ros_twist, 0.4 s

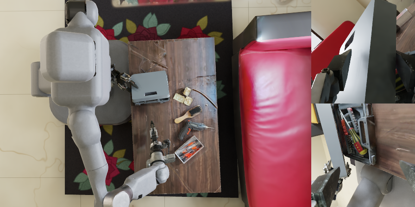R 256 -270 161, -14 73 -67, 4 -68 -74, 79. L 158 -67 97, 79 -61 12, -34 -58 -74, 52. Camera 327 -140 1992, -3 0 -100, 100 -1 -3

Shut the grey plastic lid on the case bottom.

right_twist: {linear: {x: 0.001, y: 0.001, z: 0.001}, angular: {x: 0.00, y: 0.00, z: 0.00}}
right_gripper: {position: 0.080}
left_twist: {linear: {x: -0.004, y: -0.013, z: -0.037}, angular: {x: 0.20, y: 0.02, z: -0.06}}
left_gripper: {position: 0.051}
